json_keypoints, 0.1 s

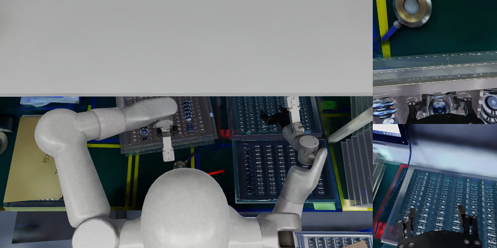R 459 -335 170, 79 21 -58, 26 -97 0, 71. L 397 89 71, 0 0 -100, -14 99 0, 39. Camera 36 4 1222, 33 0 -94, -1 -100 -1
{"right": {"points": [364.0, -359.5, 238.8, 447.3, -290.7, 169.5, 470.5, -378.3, 169.7]}, "left": {"points": [397.0, 89.1, 191.1, 393.0, 118.5, 71.2, 401.2, 60.1, 71.1]}}

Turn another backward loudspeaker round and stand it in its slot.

{"left": {"points": [392.5, 88.1, 195.2, 392.6, 110.1, 75.2, 398.7, 66.9, 75.2]}}
